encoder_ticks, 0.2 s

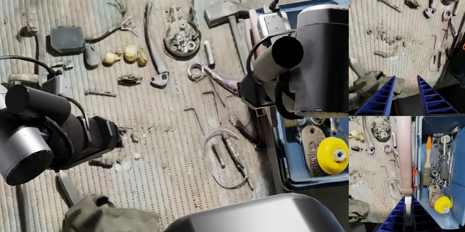R joints -71 -68 52 -127 -83 90 -12, 318 -166 193, 17 5 -98, -4 -100 -6, 12. L joints -42 57 -33 -122 79 86 21, 296 108 136, 2 -36 -93, 12 -92 36, 43. Camera 144 28 1081, 19 -4 -98, -21 -98 0
1239,1273,2635,599,1100,3074,1909,12,1570,2697,1677,656,2943,3026,2288,43

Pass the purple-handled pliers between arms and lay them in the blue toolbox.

1221,1272,2658,599,1117,3118,1919,0,1577,2710,1661,644,2921,3041,2276,37
